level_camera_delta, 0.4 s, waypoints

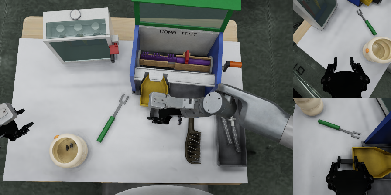R 21 981 171, -71 70 7, 9 0 100, 41. L -359 868 127, 44 78 45, 57 14 -81, 39. Camera 1036, 0 98 22, 100 0 0

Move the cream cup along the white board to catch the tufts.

R501501515499500499490 L499500500500500500501
